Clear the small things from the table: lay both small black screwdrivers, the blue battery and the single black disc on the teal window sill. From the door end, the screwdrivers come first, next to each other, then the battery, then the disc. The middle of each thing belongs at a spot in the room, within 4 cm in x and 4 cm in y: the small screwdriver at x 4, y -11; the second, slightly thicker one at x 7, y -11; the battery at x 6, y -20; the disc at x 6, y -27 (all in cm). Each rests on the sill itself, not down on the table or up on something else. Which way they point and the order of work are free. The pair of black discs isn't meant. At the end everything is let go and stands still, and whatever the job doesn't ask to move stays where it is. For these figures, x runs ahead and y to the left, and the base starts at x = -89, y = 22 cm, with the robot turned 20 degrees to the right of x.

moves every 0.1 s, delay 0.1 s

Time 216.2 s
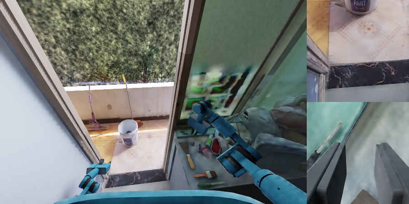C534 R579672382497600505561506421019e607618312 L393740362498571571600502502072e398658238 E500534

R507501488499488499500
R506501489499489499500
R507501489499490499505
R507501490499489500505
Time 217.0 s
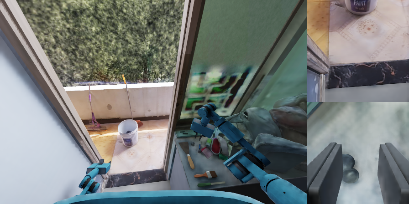C534 R584677375499600502582502443023e615625310 L393744363497571571600502502072e398662239 E500534

R504501493499493500500
R504500493499493500500
R504500495500495500500
R504501495500495499500e500504496
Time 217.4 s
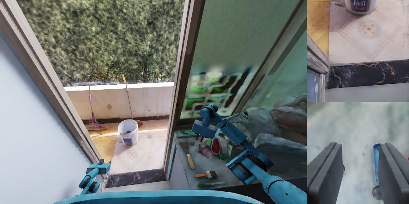C534 R586677372498600501588502452023e617626308 L393744363497571571600502502072e398662239 E500534

R503501495499494499500e499504497
R501501496499494500500
R502500497500495500500
R502501497500495500500
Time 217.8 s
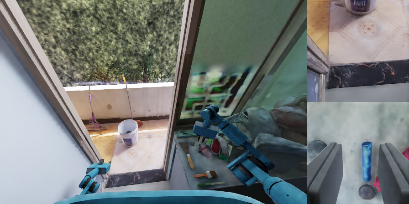C534 R588677371500600500592501460023e618627307 L393744363497571571600502502072e398662239 E500534

R502501497500496500500
R501500497500497500500
R501501498
R501502499
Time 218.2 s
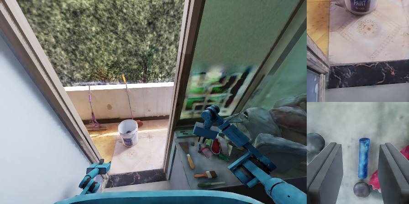C534 R588678369499600500594501465023e619628306 L393744363497571571600502502072e398662239 E500534

R500502499
R500502500
R501502500
R501502499
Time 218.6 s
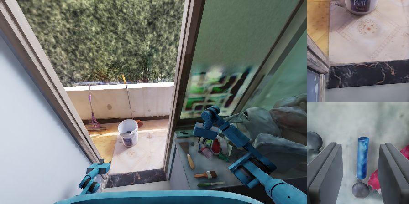C534 R588678369499600500594501465023e619628306 L393744363497571571600502502072e398662239 E500534

R500502499
R500502499
R501502499
R501502499
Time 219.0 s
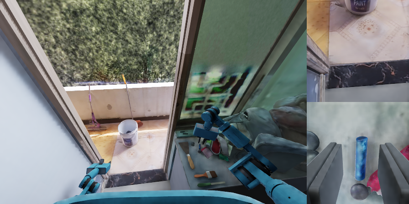C534 R588680368499600500594501465023e619629305 L393744363497571571600502502072e398662239 E500534

R500502499
R500502499
hold
hold
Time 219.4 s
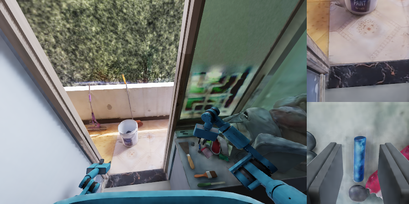C534 R588681368499600500594501465023e619629305 L393744363497571571600502502072e398662239 E500534

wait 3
R499506502500502500500
R499511503500504500500
R499508501
R500508500
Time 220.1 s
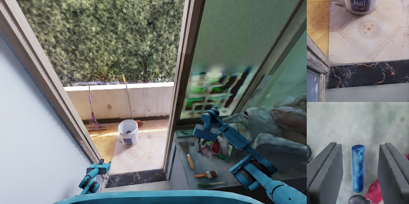C534 R589683369499600500593501462023e619630304 L393744363497571571600502502072e398662239 E500534

R500510501
R500509500
R500508499
R500505500
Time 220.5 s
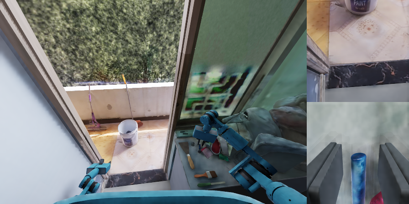C534 R589687369499600500592501462023e619631303 L393744363497571571600502502072e398662239 E500534

R500502500
R500501500500501500477
R499500500500501500477
R499500499500500500490
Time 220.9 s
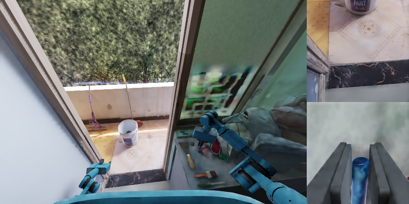C534 R589688369500600500592500462010e619631303 L393744363497571571600502502072e398662239 E500534

R500500500500500500492
R500500500500500500492
R500500500500500500492
R500493500
R500487500
R500491501
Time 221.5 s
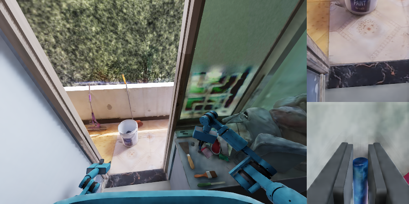C534 R589687369500600500592500462009e619631303 L393744363497571571600502502072e398662239 E500534

R500491503
R500488504
R499487505
R499490504
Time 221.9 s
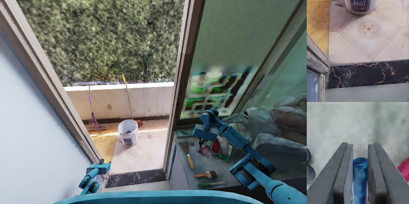C534 R589683370500600500592500462009e619629305 L393744363497571571600502502072e398662239 E500534

R500490504
R500488506
R499493504
R500498501
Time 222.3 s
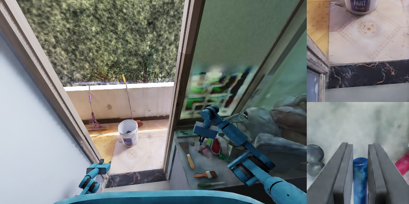C534 R589678372500600500592500462009e618627307 L393744363497571571600502502072e398662239 E500534

hold
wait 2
R500500506500499500492
R500500512500498500492
R500499514500497500492
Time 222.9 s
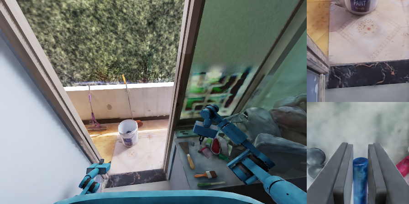C534 R589678373500600500593500462009e618626308 L393744363497571571600502502072e398662239 E500534

R500499510
R500499510500498500492
R499499513
R500498514500498499492
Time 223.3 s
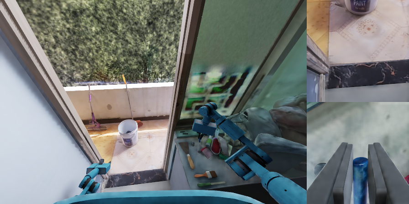C534 R589678378500600500594500466009e616622312 L393744363497571571600502502072e398662239 E500534

R500499513500497499492
R500499514500497500492
R500499514500497500492
R500499512
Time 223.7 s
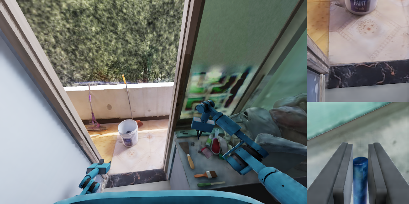C534 R589678384500600500595500470009e613618316 L393744363497571571600502502072e398662239 E500534

R499499512500498500492
R499499514500497500492
R500499514500497500492
R500499513500497500492
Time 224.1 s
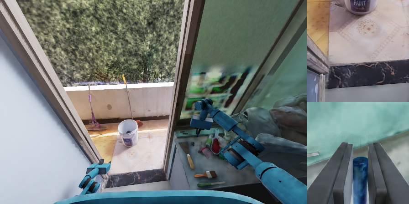C534 R588678390500600500596500474009e609613319 L393744363497571571600502502072e398662239 E500534

R500499514500497500492
R499499514500497500492
R499499508
R500503506
